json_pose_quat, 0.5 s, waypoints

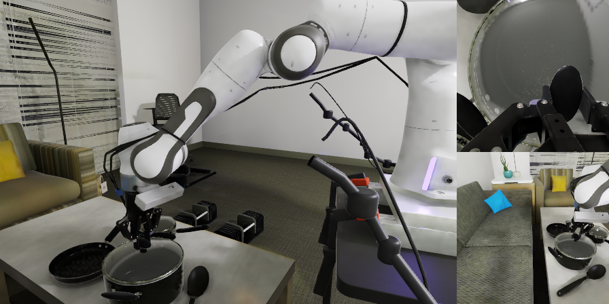R 705 164 157, 0 1 -100, 31 95 0, 35. Camera 212 778 596, 34 -91 -22, -94 -35 0
{"arm": {"position": [0.705, 0.164, 0.157], "rotation": [0.001, -0.155, -0.988, -0.003], "gripper": 0.035}}

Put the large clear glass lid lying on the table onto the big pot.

{"arm": {"position": [0.703, 0.164, 0.155], "rotation": [0.001, -0.153, -0.988, 0.000], "gripper": 0.069}}
